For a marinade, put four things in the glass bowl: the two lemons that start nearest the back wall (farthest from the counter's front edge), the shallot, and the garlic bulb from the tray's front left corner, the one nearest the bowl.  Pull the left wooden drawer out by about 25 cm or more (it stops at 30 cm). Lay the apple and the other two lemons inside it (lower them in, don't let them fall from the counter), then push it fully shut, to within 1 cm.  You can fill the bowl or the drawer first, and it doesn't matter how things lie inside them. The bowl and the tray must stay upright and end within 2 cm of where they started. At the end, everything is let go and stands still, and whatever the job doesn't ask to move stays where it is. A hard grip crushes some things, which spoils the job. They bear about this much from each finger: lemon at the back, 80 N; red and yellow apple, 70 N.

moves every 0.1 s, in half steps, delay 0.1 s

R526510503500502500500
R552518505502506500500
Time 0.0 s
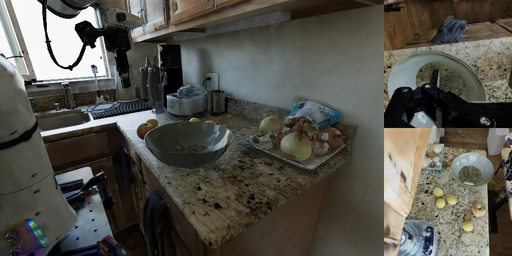C521 R445527401509598484462518591088e373437315

R602532511504514499500
R642542513508520500500
R670548517510528500500
R679548523512532500500
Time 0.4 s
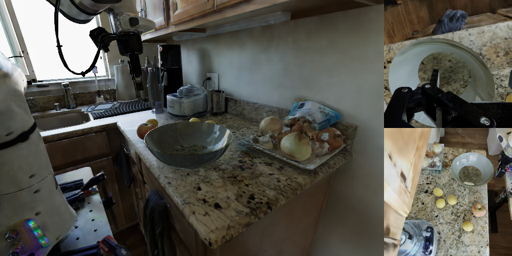C521 R458531402510599487469516594088e377434321

R684546528515534499500
R683544532517538497500
R683544532519542496460
R684544530522544494460
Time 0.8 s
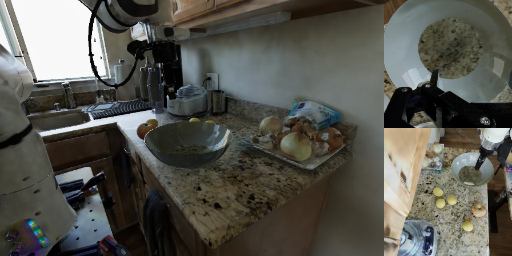C521 R487538404510599494489507599086e396429335

R684548528524548493462
R685552526526550493471
R681562525526552495480
R679570523525554497489
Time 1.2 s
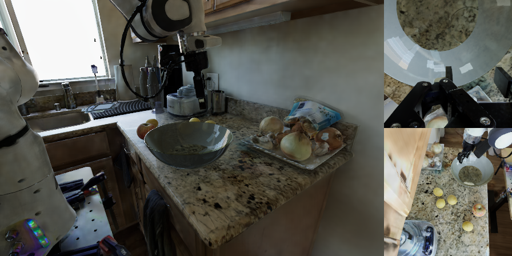C521 R510544406514599503510495599054e413429342

R677582524524556501500
R675590524522556503500
R665594524518556504500
R655596522513554505500
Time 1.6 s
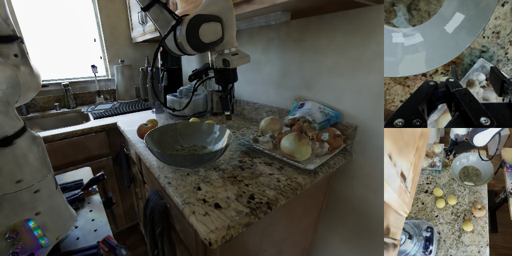C521 R534555408516598511536484592047e435434347

R629582521507546506500
R608568520503538507500
R574542519499524504500
R544520515498514502500
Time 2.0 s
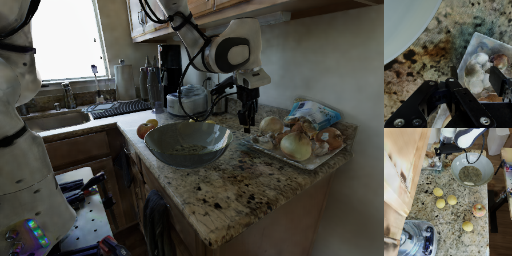C521 R551567409515598513556481581047e452443351

R521504508498506502500
R510496502
R505494497
R501496494496504501500
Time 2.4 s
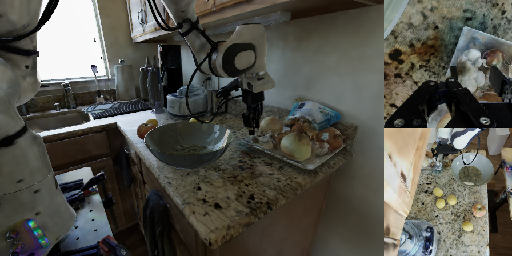C521 R555569411515598513559480579047e456446352

R501498494
hold
hold
hold
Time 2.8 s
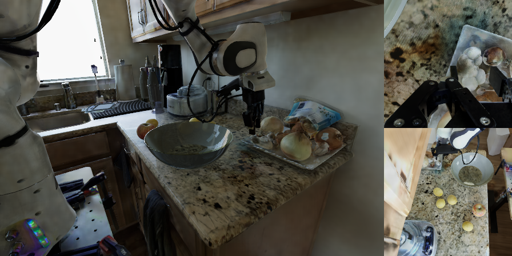C521 R555569411515598511560482578047e456447353

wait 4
R499518504500496500500
R500538508498492500500
R502556511498492498500
R510566512500492498500
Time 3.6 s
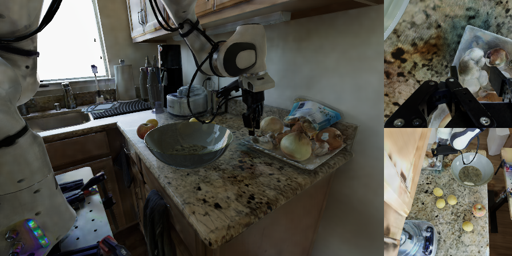C521 R554571411515598510559483579047e457447353

R516562513503496496500
R521556515503496495500
R522536513503498495500
R518522510503498495500
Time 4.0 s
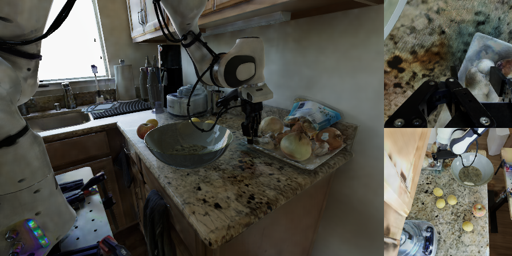C521 R554579412514599509557484580047e460451355

R513516505
R512516500
R512514500
R510514500
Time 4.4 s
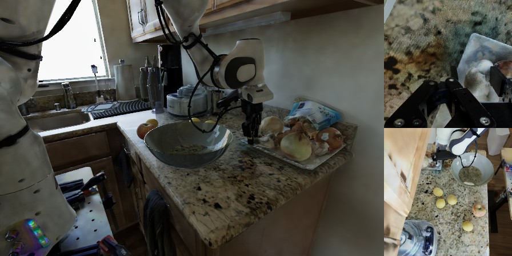C521 R555579413514599510557484580047e461452356

R508514500
R506514499
R502510498
R500508498
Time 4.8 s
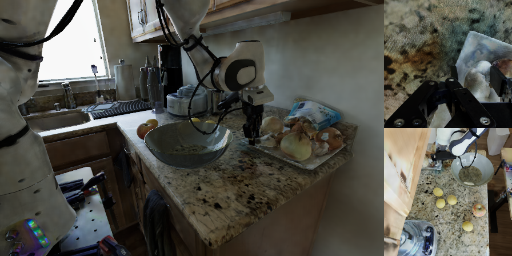C521 R556581413516598510557482580047e462452356

hold
R500500500500498500460
R500500500500498500460
R498500500500498500460
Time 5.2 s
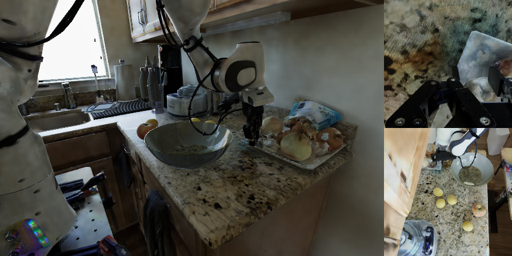C521 R556581412516598510557483580035e462453356

R494496501502498500466
R491492504502498500475
R491490506502498500484
R492484507502498500493
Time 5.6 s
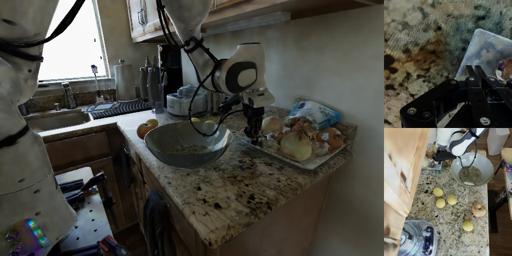C521 R556582411515598510558483580004e462453356

R494480507
R494478507
R494478507
R494478507
R494478507
R492480507
R493484505
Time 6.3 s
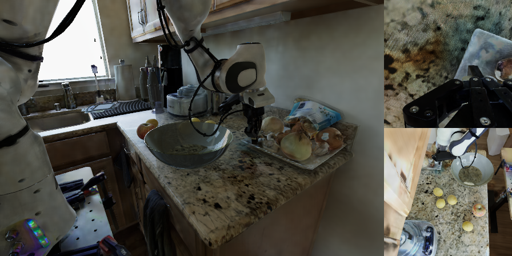C521 R557581412516598510557482580000e462453356

R488476498
R485466493
R480450488
R475434483
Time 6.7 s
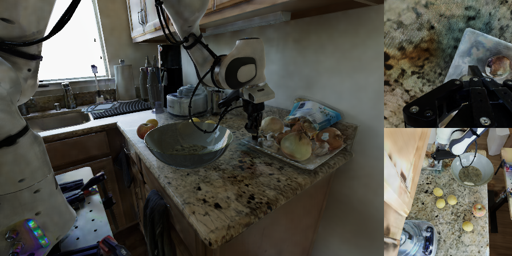C521 R557577413517598511556481580000e461451355

R473436482
R471444482
R473468484
R476488487
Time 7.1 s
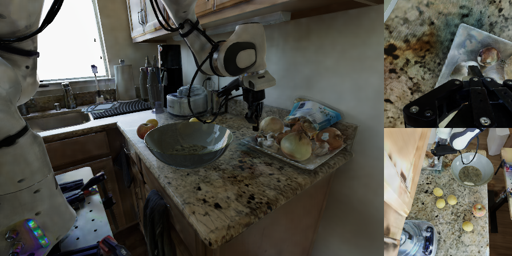C521 R556567412518598511556481580000e456447353

R480502490
R484508490
R486508491
R488506491
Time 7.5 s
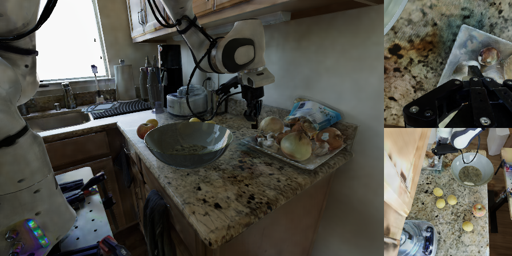C521 R555567412517598511556481580000e455445353

R491504494
R493500496
R496498499
hold
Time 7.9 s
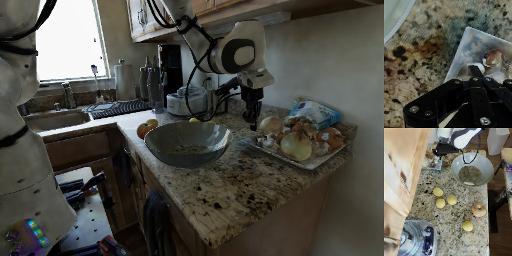C521 R554567411515598511557482580000e455445352

hold
hold
hold
hold
R524506483503508505540
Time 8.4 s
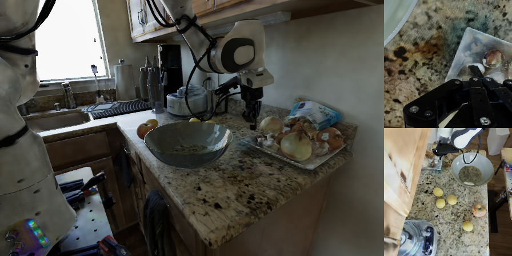C521 R553567411515598511557482580000e455445352

R548512467508518510540
R569516455512526513540
R587520455511528515535
R573522474508520510527
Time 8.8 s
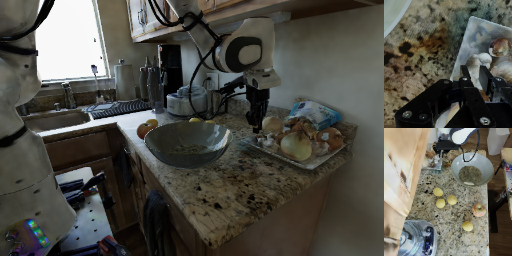C521 R558567404511598513566483573029e457446350

R554522497505510505518
R534520513504504503510
R522516521
R519512518
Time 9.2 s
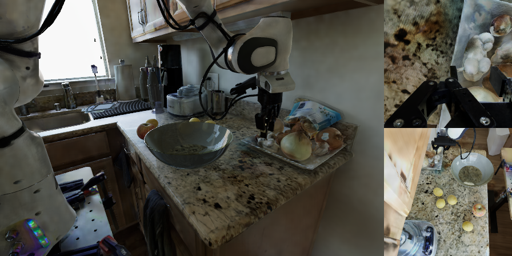C521 R562568401509598515570483569048e460449349

R520512514
R518512510
R513510507
R507508504
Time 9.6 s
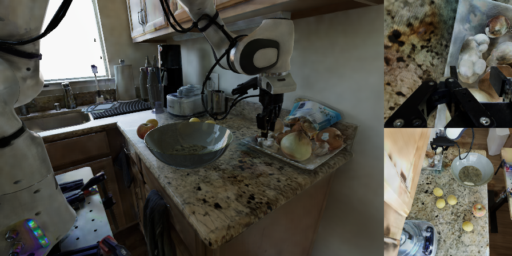C521 R564569403509598516570483569048e462450350

hold
hold
R498496498
R497496495
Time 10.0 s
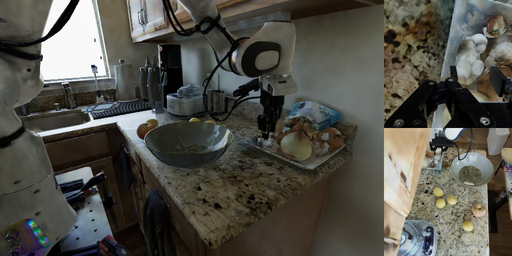C521 R565570404509598516570483569048e463451350

R497496495
R497496495
R497496495
R497496495
R496496497
R496496497
R496496497
R496496497
R496498497
R496500499
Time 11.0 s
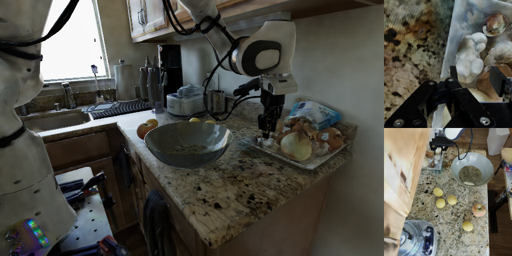C521 R565569403509598516570483569048e463451350

R496502499
R496502499
R496502497
R496502497
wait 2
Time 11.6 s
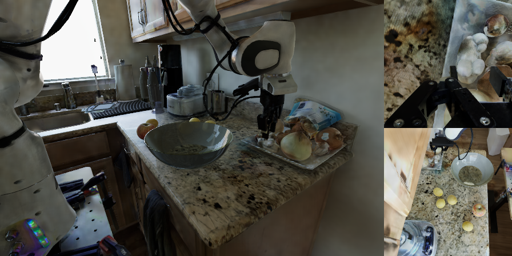C521 R565570403509598515570483569048e463451350

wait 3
R507514504506500499500
R511528504512498500500
R515542507514498501500
R520554510515496499500
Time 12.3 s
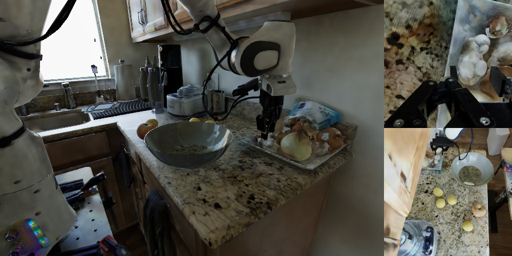C521 R564570403508598517571483568048e463451350

R521560517511494498500
R522562523509494498500
R521556525509494498500
R523548527509494498500
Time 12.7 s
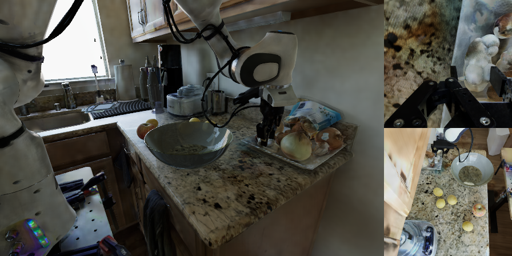C521 R564577403507598519572482567048e465454350

R520540523507494497500
R519532518507494497500
R517528516506494499500
R518524514506494499500
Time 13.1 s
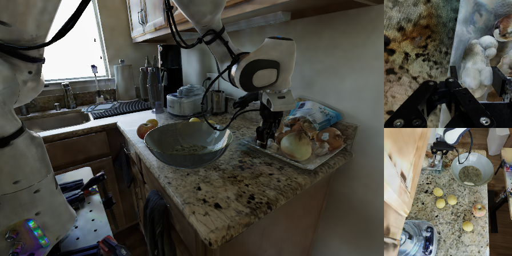C521 R565580404508598520571480567048e467456350

R518522514504494499500
R518520514504494499500
R516518511504496499500
R512514509
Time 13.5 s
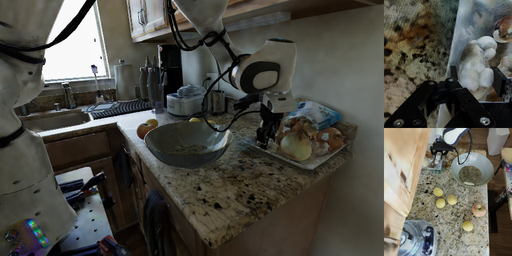C521 R566581405508597521570479568048e468457350

R507510504
R502508500
R500506498
R498504498
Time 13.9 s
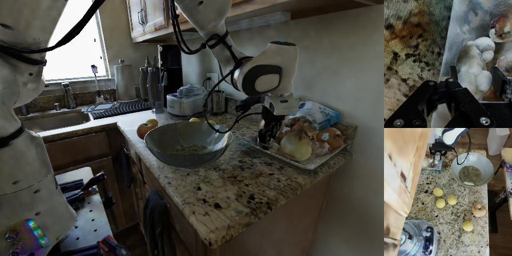C521 R567582406508597522570478569048e469458350

R496504497
R496504497
R496504497
R496504497
R496504497
R496504497
R496504497
R496504497
R496504497500500500460
R496504497500500500460
R496502497500500500460
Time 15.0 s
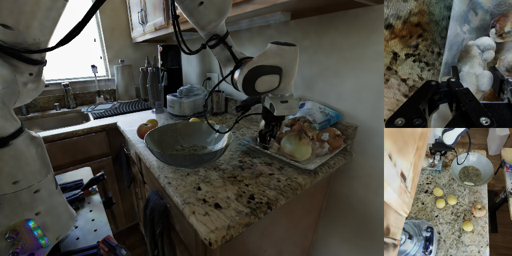C521 R567582406508597523570478569042e470458350

R496500497500500500460
R496500499500500500461
R496500499500500500461
hold
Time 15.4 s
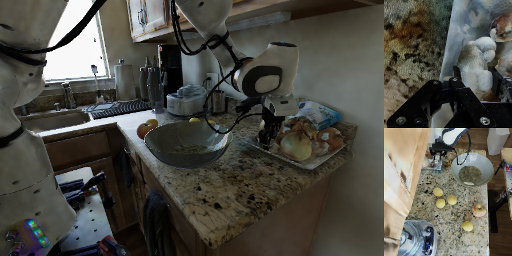C521 R567582406508597523570478568040e469458349

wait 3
R495484495
R494468491
R493446486
R490422481
R490412481
R486406487
R485420493
